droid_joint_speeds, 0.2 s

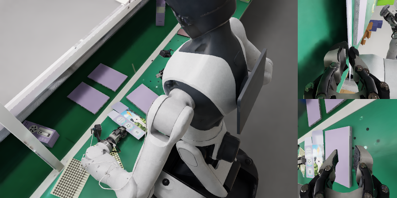R joints -132 -72 90 -139 -41 18 34, 276 -173 113, 71 32 -63, -15 -80 -58, 31. L joints 82 -45 -62 -76 -22 -30 -67, 274 192 42, 3 -93 -37, -5 -37 93, 1. Camera -132 579 1148, 30 -47 -83, -84 -54 0

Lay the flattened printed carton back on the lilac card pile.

[0.00, 0.00, 0.00, 0.00, 0.00, 0.00, 0.00, 0.74, 0.12, 0.22, -0.11, -0.38, -0.14, 0.20, 0.03, 1.00]
